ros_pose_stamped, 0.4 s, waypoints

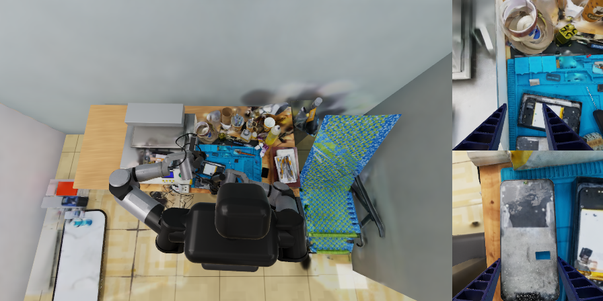R 230 130 17, 4 47 -88, 100 -9 0, 70. L 384 200 201, 50 -2 -86, -5 -100 0, 48. Camera 64 14 1288, 30 2 -95, 4 -100 -1
right_pose: {position: {x: 0.2302, y: 0.1298, z: 0.0171}, orientation: {x: -0.716, y: -0.655, z: -0.178, w: 0.165}}
right_gripper: {position: 0.0702}
left_pose: {position: {x: 0.3841, y: 0.2000, z: 0.2005}, orientation: {x: 0.965, y: -0.025, z: 0.260, w: 0.006}}
left_gripper: {position: 0.0478}

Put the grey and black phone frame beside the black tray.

right_pose: {position: {x: 0.2298, y: 0.1298, z: 0.0167}, orientation: {x: -0.712, y: -0.659, z: -0.177, w: 0.165}}
right_gripper: {position: 0.0852}
left_pose: {position: {x: 0.3845, y: 0.2007, z: 0.2003}, orientation: {x: 0.966, y: -0.026, z: 0.259, w: 0.008}}
left_gripper: {position: 0.0483}
